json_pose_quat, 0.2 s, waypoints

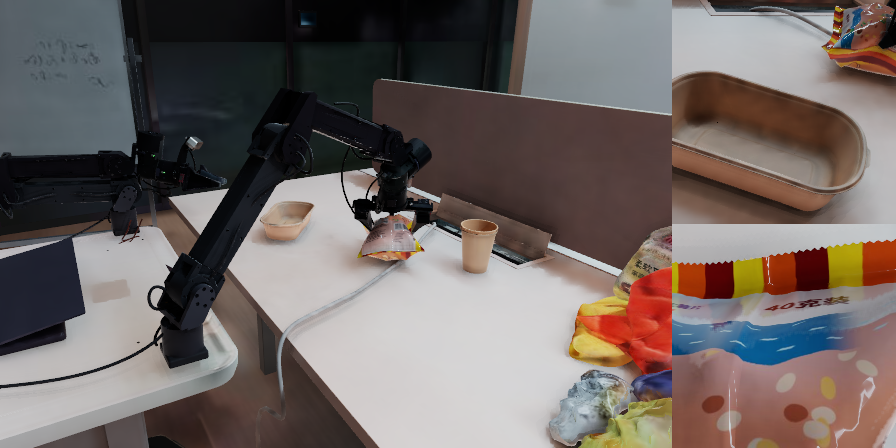R 511 -134 66, 29 40 -87, 78 -62 -2, 91. L 220 211 131, 85 -48 -21, -44 -87 21, 92. Camera -122 -987 475, 47 81 -35, 87 -50 0
{"right": {"position": [0.511, -0.134, 0.066], "rotation": [0.119, -0.871, -0.420, -0.225], "gripper": 0.091}, "left": {"position": [0.220, 0.211, 0.131], "rotation": [0.223, 0.768, -0.114, 0.589], "gripper": 0.092}}

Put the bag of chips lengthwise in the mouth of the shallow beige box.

{"right": {"position": [0.515, -0.132, 0.055], "rotation": [0.115, -0.874, -0.415, -0.225]}}
